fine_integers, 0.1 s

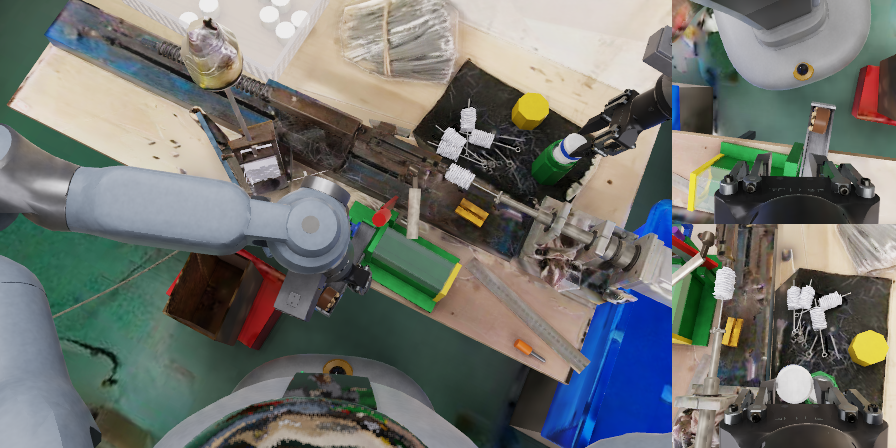R 509 -372 199, 1 33 -94, 93 -35 -11, 40. L 267 -18 144, -2 -18 -98, 34 92 -18, 41. Camera 116 -6 1044, 27 2 -96, 7 -100 0
50901,-37227,19932,-23630,-16102,-2870,4044,26726,-1752,14394,5323,30659,-2890,4113

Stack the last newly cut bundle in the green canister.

51534,-38123,17788,-23832,-16761,-2558,3010,26090,-382,12278,6021,30551,-1883,4190
